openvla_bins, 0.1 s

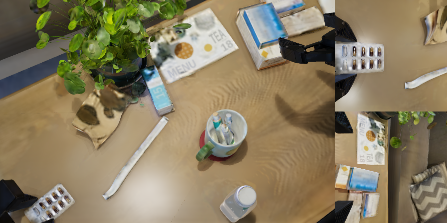R 267 -169 783, -39 -36 85, 86 -47 19, 108. L -279 222 849, 37 2 93, 67 69 -28, 59. Camera 882, 0 -38 -92

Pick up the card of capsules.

128 128 128 128 128 128 253 128 128 128 128 128 128 121
